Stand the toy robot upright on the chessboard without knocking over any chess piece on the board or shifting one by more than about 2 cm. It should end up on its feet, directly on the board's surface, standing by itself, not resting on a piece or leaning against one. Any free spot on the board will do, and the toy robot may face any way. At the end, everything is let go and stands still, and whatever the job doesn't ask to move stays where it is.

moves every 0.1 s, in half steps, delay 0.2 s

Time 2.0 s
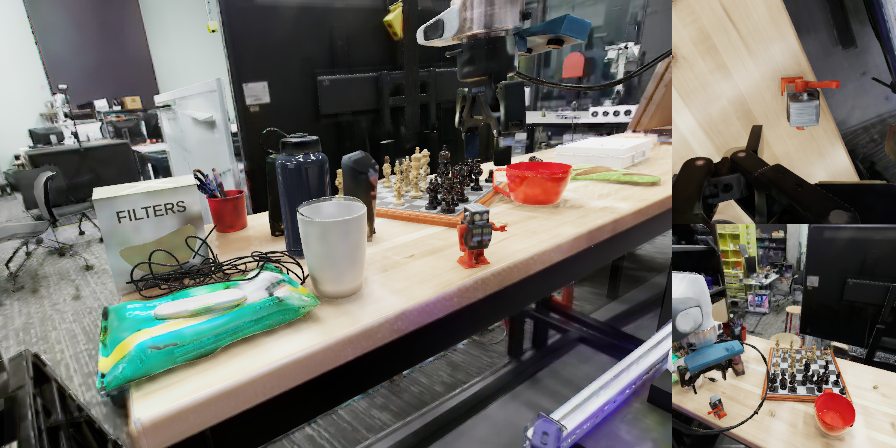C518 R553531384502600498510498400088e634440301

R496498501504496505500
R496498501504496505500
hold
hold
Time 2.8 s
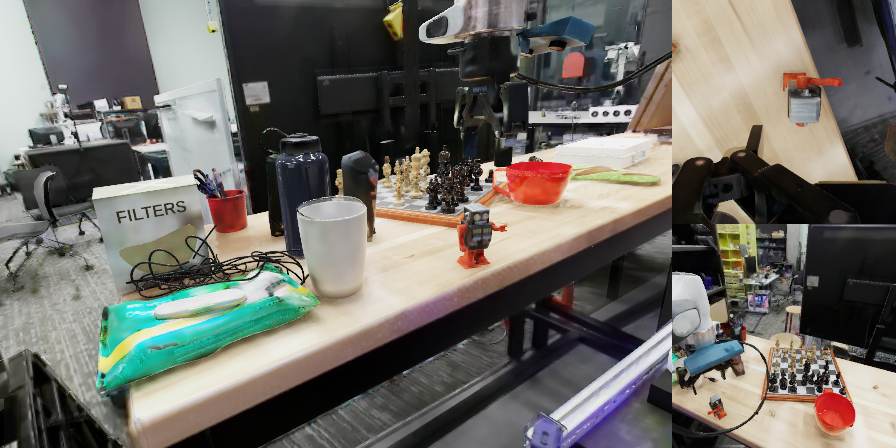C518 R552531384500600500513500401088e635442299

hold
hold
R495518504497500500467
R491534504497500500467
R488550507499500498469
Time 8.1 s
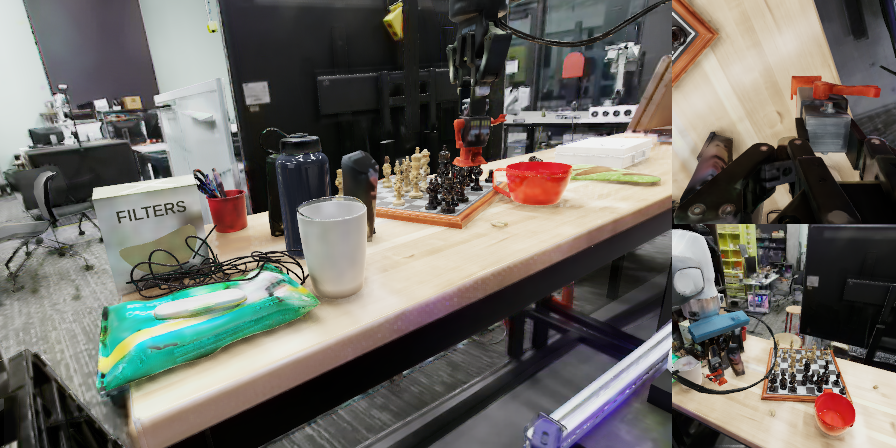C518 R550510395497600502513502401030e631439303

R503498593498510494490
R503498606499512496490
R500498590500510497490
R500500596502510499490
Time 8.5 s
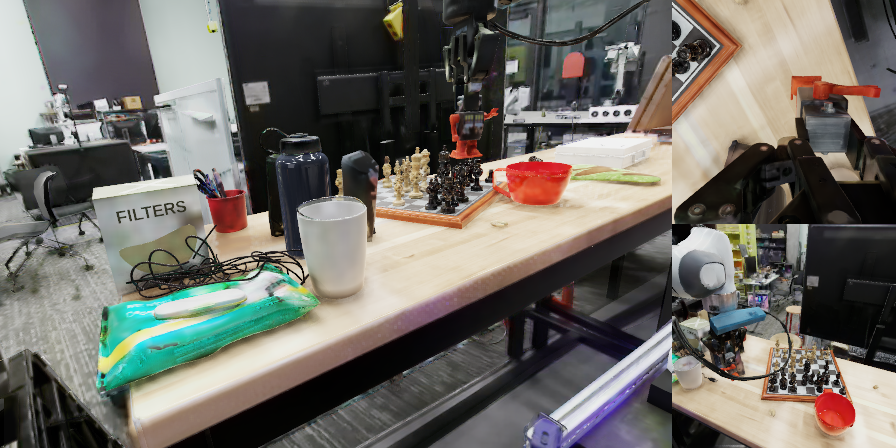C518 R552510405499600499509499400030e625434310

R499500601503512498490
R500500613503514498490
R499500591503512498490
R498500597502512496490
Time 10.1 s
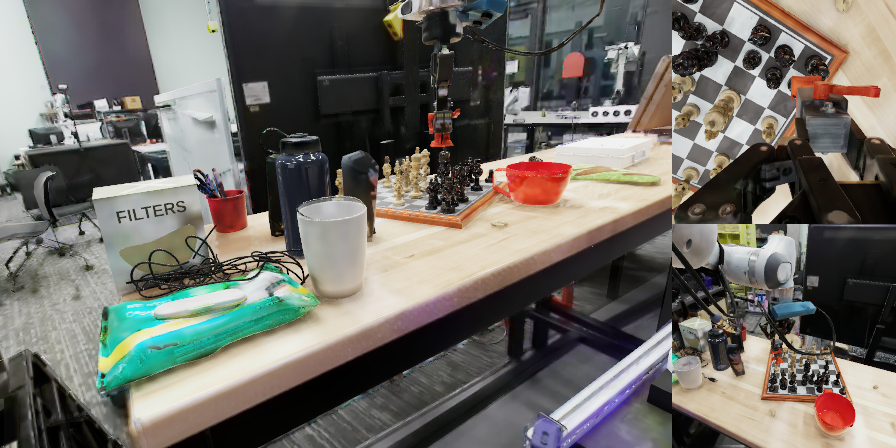C518 R554510449498600499486498401030e609428344

R501504600502516496490
R503504610502518496490
R502502589502514496490
R503504593501516494490
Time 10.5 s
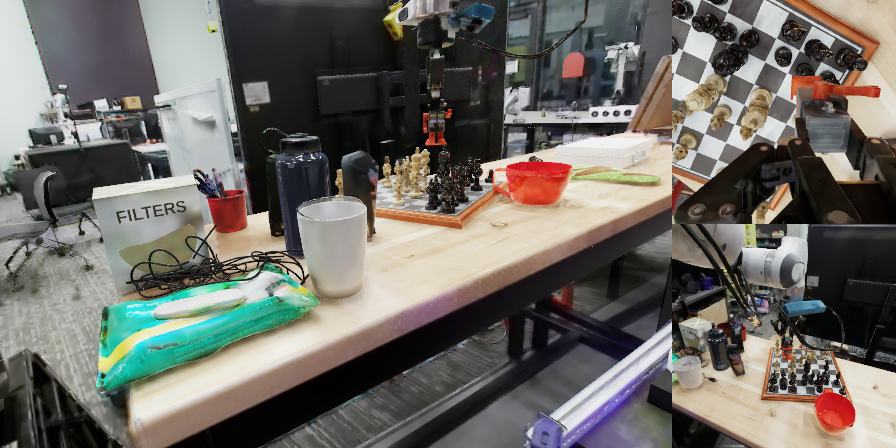C518 R555511461498600499480499402030e607429354

R503504596501516494490
R503502606501518494490
R502502586499514496490
R503504590498516494490
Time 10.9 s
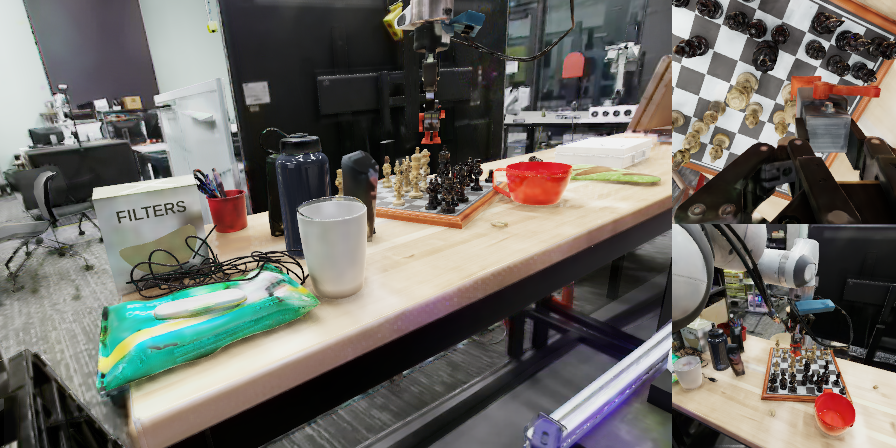C518 R555511475498600500472500404030e604432364

R505504596498516494490
R504502608501518494490
R502504589501514494490
R503506593501510494490
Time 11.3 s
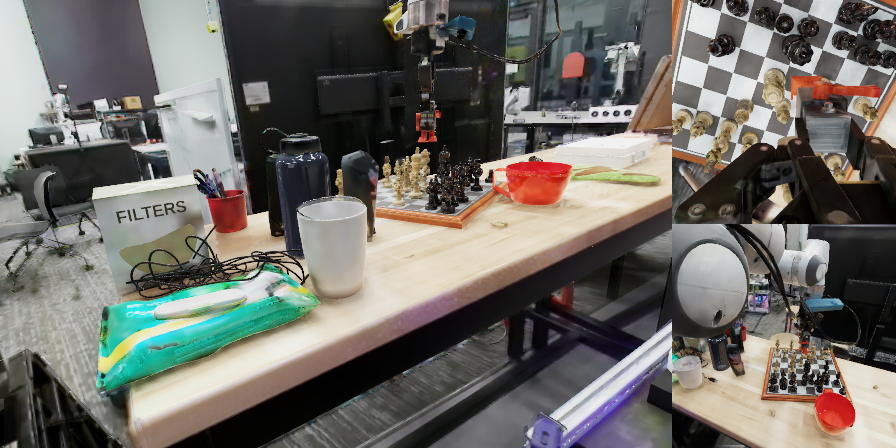C518 R556511484498600500467499406030e602435373

R503506596498506494490
R503502593499506496490
R504504598501504494490
R504506595501502494490
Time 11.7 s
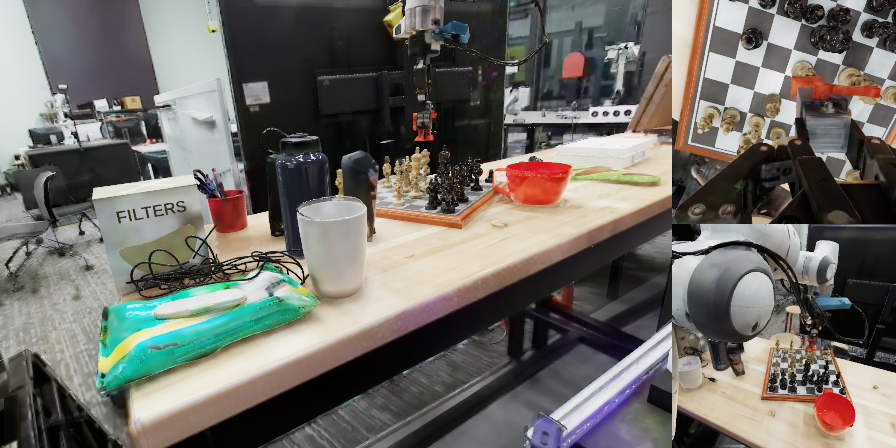C518 R557512495498600500464499407030e600441383

R502506579
R502504572
R501504564
R502502556
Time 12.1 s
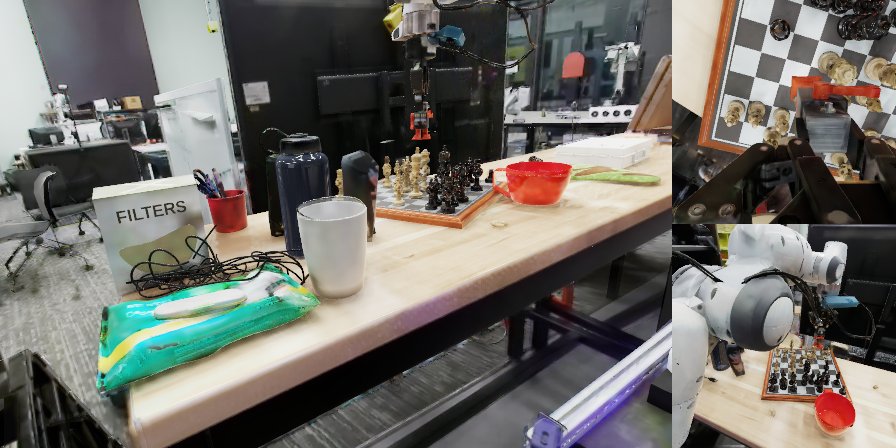C518 R557512506498600499462499408030e598449393

R503502550
R504502545
R504504542
R503504538
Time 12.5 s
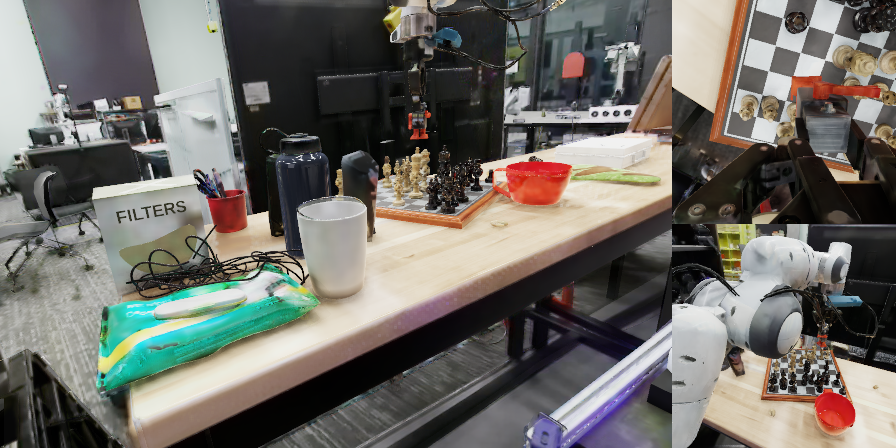C518 R557512512498600499462498408030e597456400

R504504535
R504504535
R504504532
R503504528
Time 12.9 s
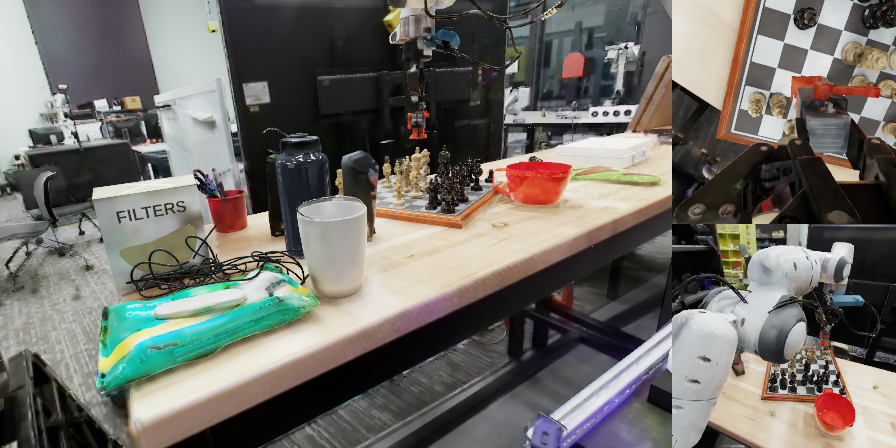C518 R557512515498600499462498408030e596461403

R504504522504500495490
R503504518504500495490
R504504512502500493490
R504502512502500493490
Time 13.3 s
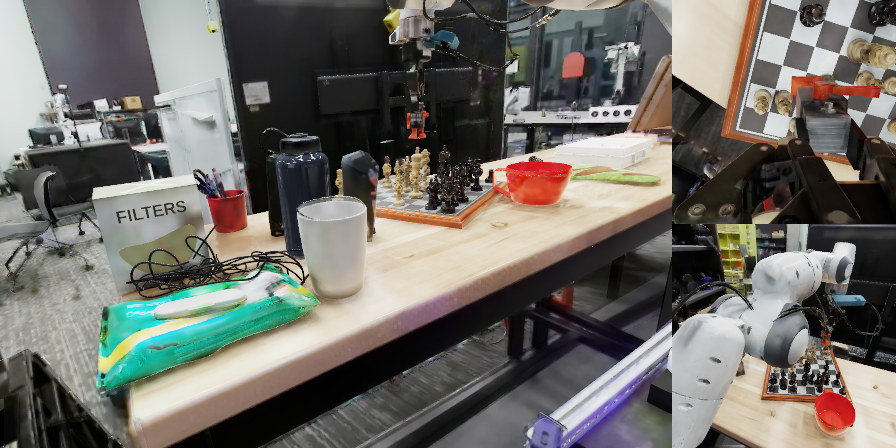C518 R557512517497600499462498408030e595464406

R503504510502500493490
R500504510
R498504507
R498502504
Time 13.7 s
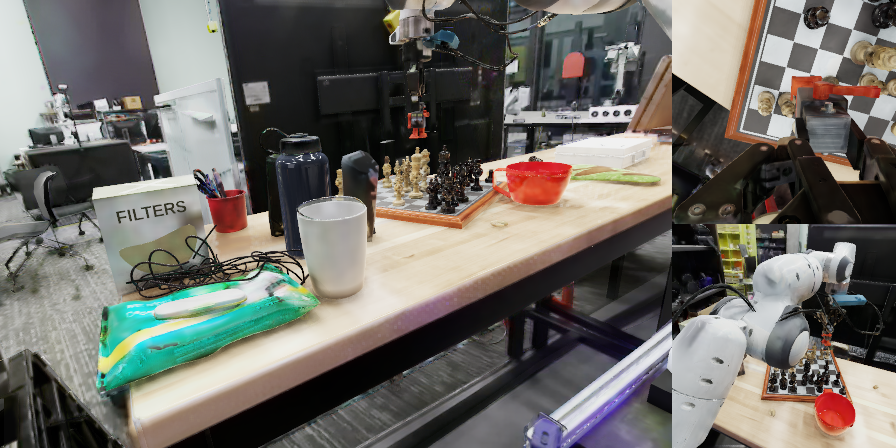C518 R558512518499600499462499408030e595465406

hold
hold
hold
hold
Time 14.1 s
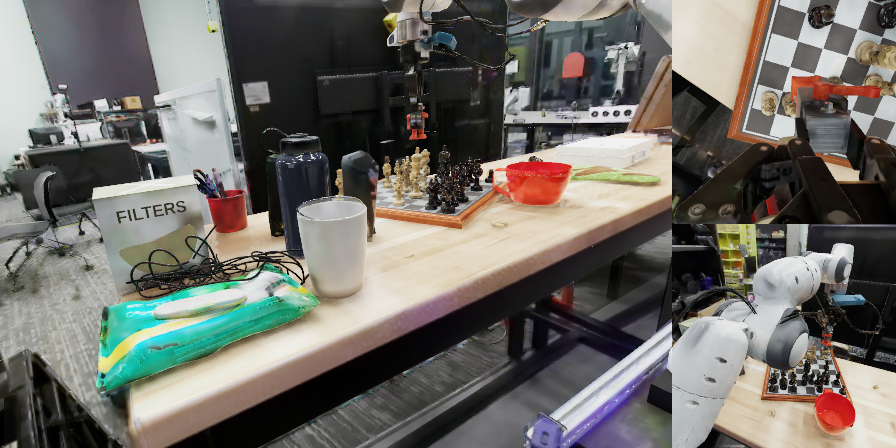C518 R557513519501600500462500407030e594467407

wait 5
R508518497
R515534496
R519556498
R520568497
R515574494
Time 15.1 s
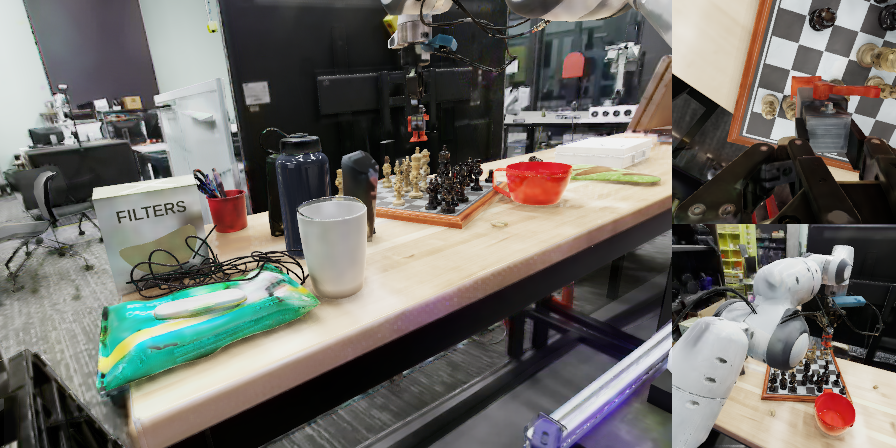C518 R558516519501600499462500408030e594467407

R512574489
R508574487
R505568486
R504548485
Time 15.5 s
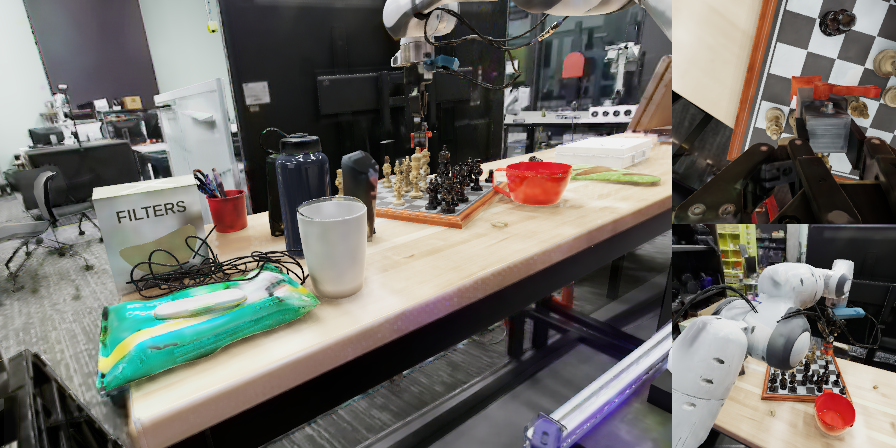C518 R560529520501600499461500408030e595465407

R505540486
R503532488
R504522489
R503520490
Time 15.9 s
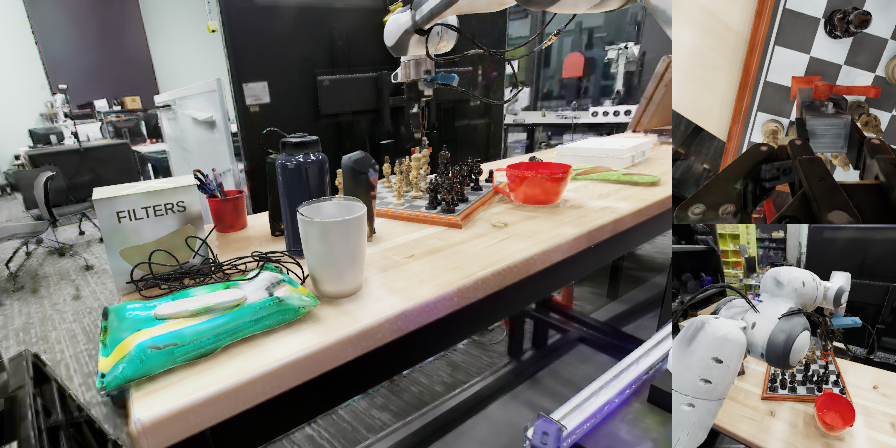C518 R560538520501600499461499408030e595465406

R503518490
R503516490
R501516492
R502514493
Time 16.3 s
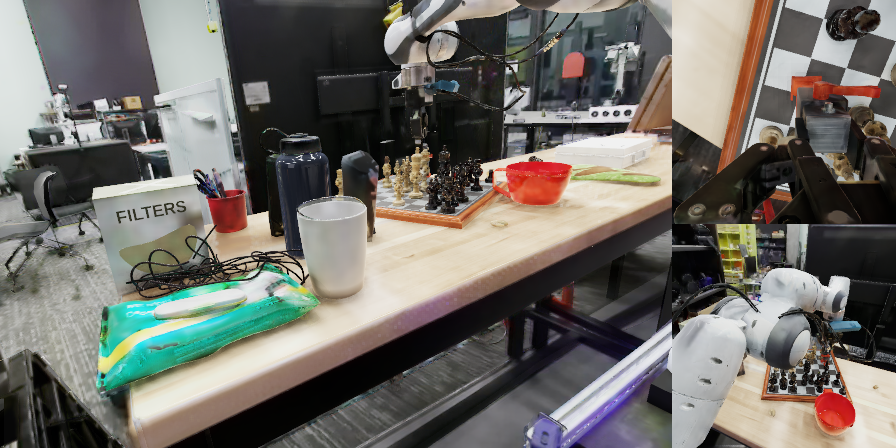C518 R560542519502600499462499408030e596465406

R502510493
R502510493
R502510493
R501506494
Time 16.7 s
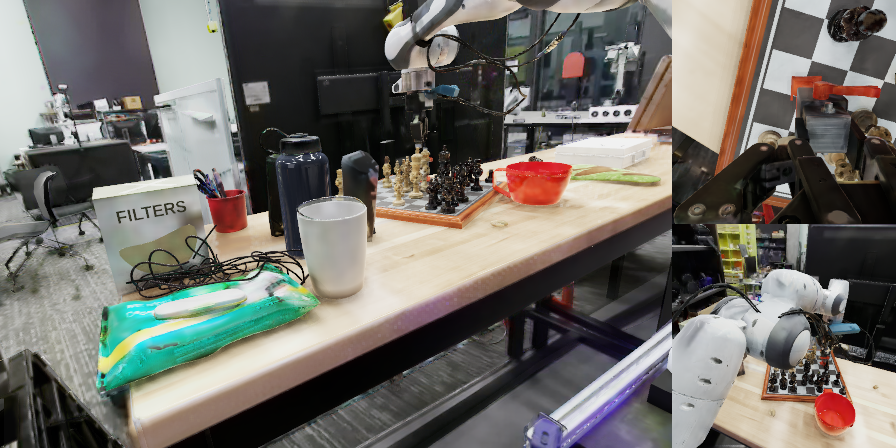C518 R560544519502600499462499408030e596465406

R501504494
R501504494
R501504494
R501504494
R501504492
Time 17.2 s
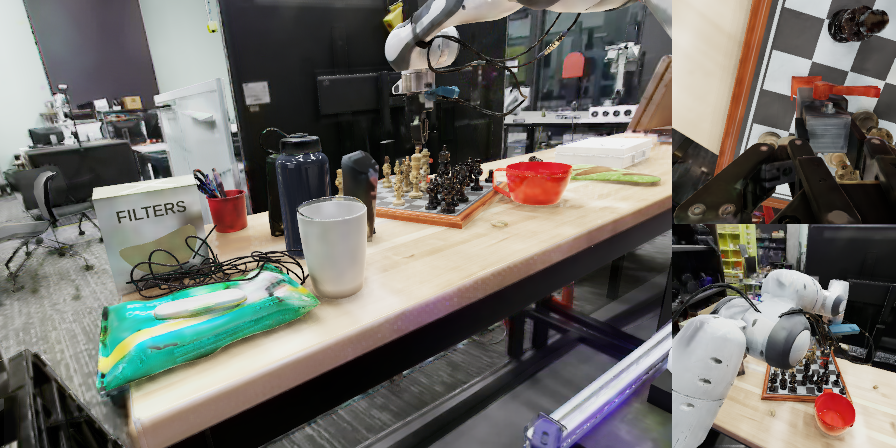C518 R560545519501600499462500408030e596464406

R503504490
R501504492
R501504492
R498504494
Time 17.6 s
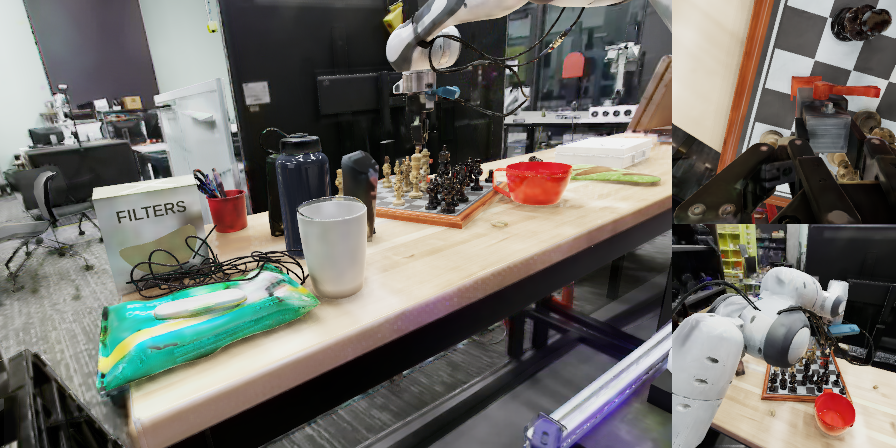C518 R561545519501600501462501408030e596463405

R498504497
R496504498
R497504500
R497504500
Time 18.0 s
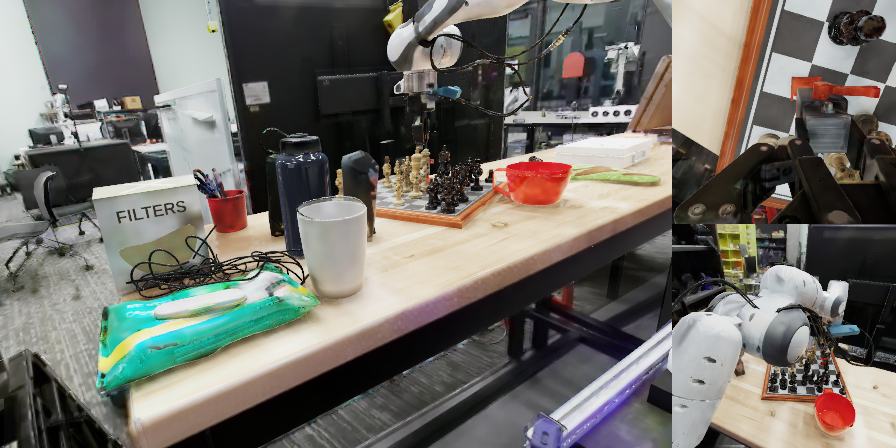C518 R561545519501600501462501408030e596462404

R497504500
R497504500
R497504500
R497504500
R497504500
R497502500498498501525
R497502500498498501525
R497502500498500501525
R500498503500500500517
R503454508502500499508
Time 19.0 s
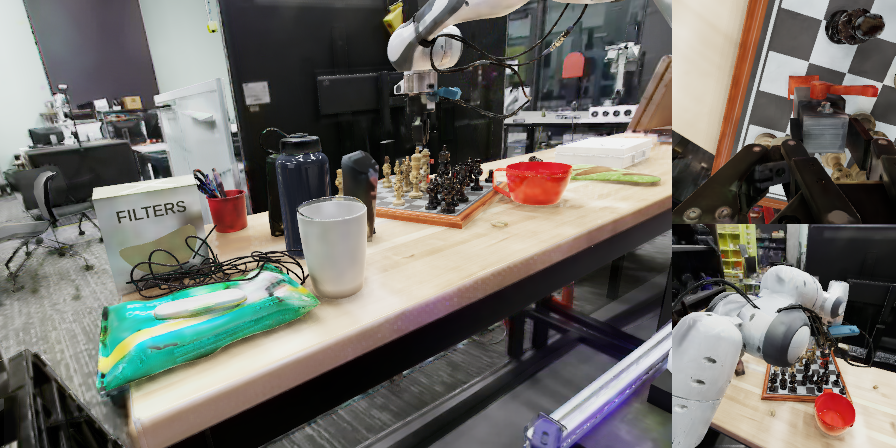C518 R560546518500600499462499407046e596462405

R503410508
R503368508
R504342505
R502376503
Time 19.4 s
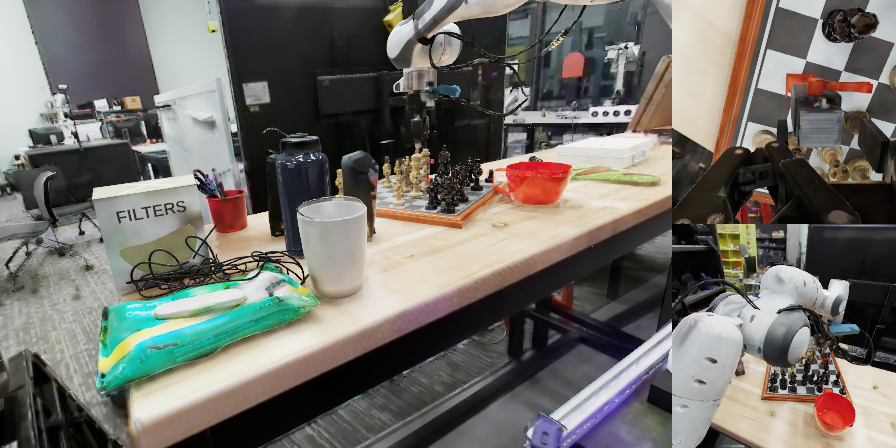C518 R560542518500600499462499407055e596462405

R502422503
R501466504
R501490504
R501496504
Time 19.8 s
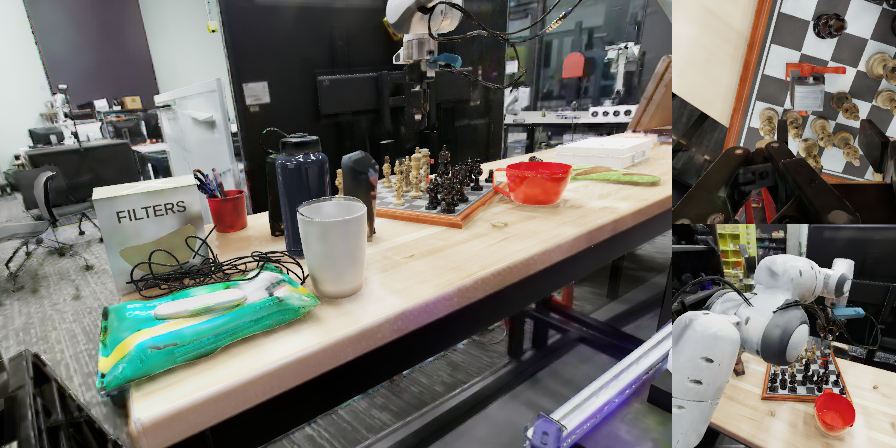C518 R561524518499600500462499407055e597461404

R501494504
R499494506
R499494506
R501496504
R501498504
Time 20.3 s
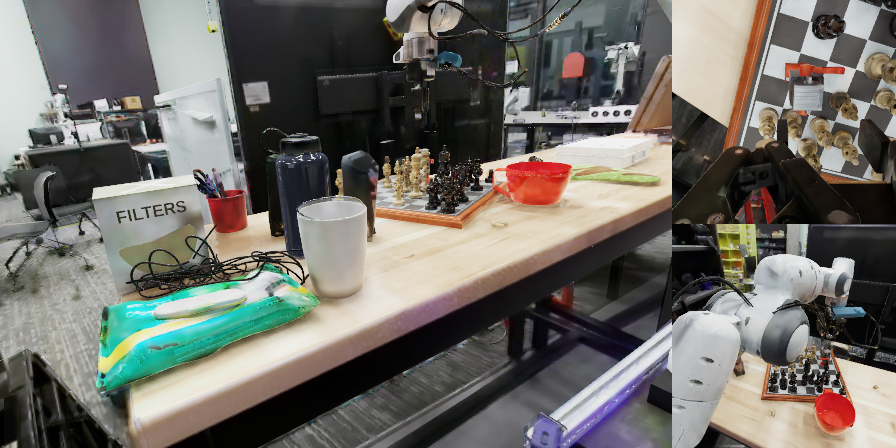C518 R561524518500600499462499407055e597461404

hold
hold
hold
hold
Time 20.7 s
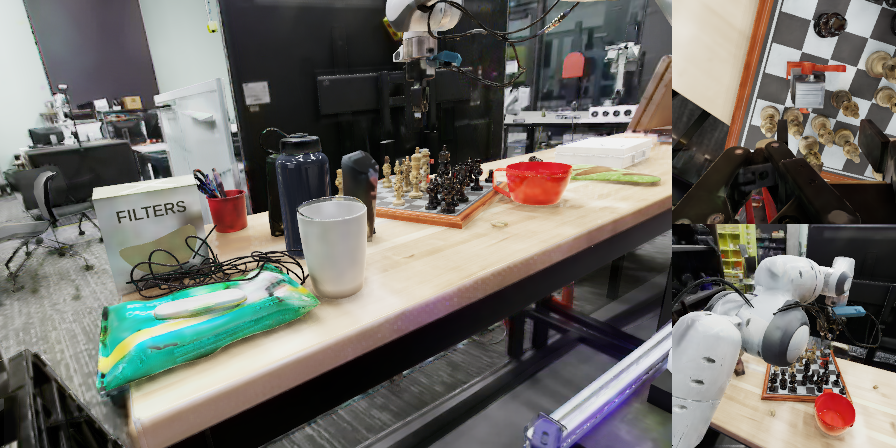C518 R560524518499600500462499407055e596461404

hold
hold
hold
hold
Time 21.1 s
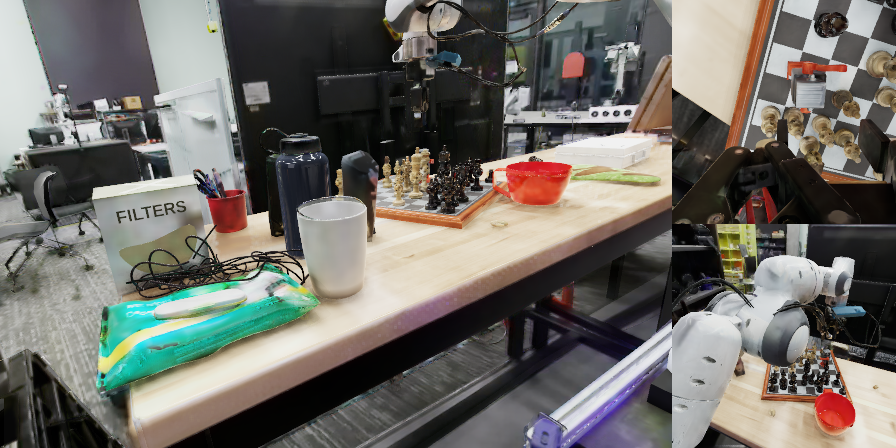C518 R560524519500600500462500407055e596462404

hold
hold
hold
hold
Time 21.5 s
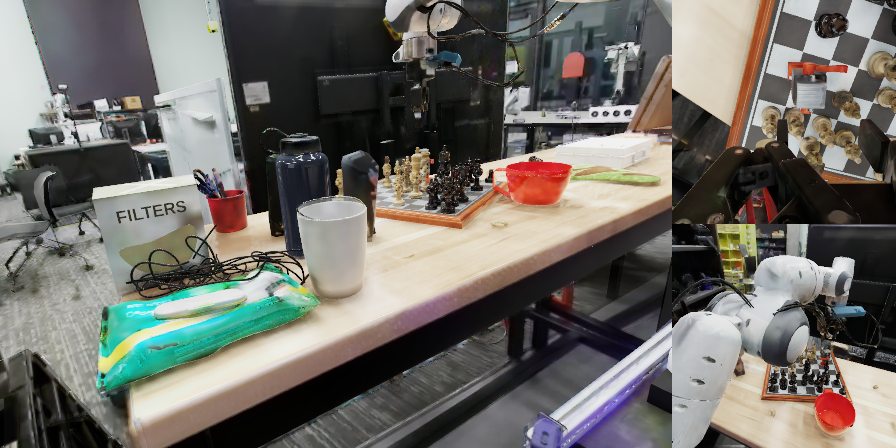C518 R561524519500600500462500407055e596462404

hold
hold
hold
hold
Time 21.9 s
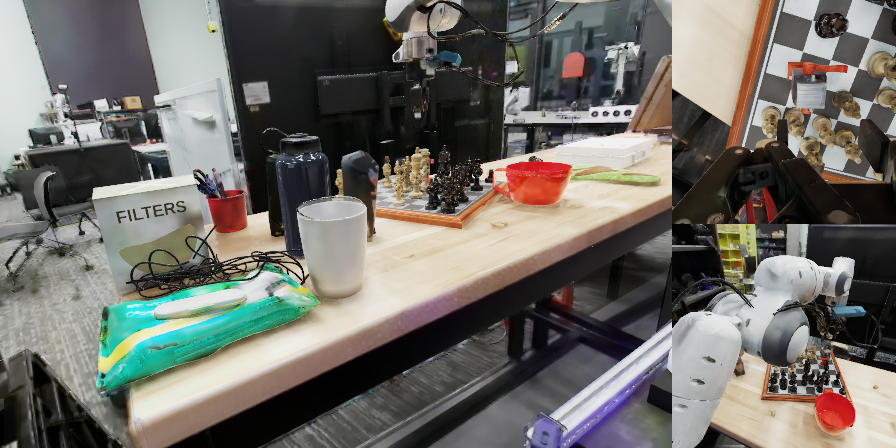C518 R561524519500600500462500407055e596462404

hold
hold
hold
hold
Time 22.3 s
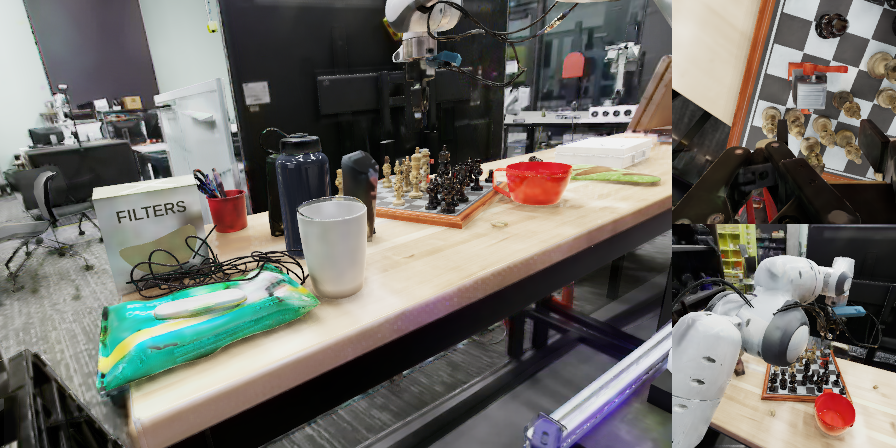C518 R561524519500600500462500407055e596462404

done
